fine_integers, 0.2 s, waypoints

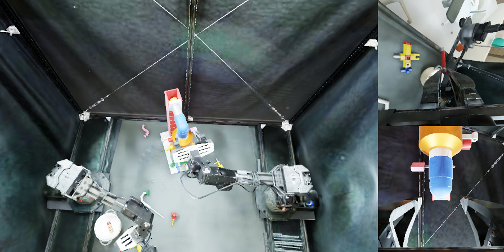R 164 0 401, 83 29 -48, -33 94 0, 61. L -233 236 148, -45 51 -74, -48 56 68, 11. Camera -207 7 1226, 44 -2 -90, 4 -100 4
16357,-29,40131,-3451,20440,2087,6059,-23318,23553,14828,9499,-25324,-9859,1056

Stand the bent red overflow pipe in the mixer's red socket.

16354,-29,40105,-3453,20444,2085,6200,-22833,22011,15656,12175,-25104,-9603,0
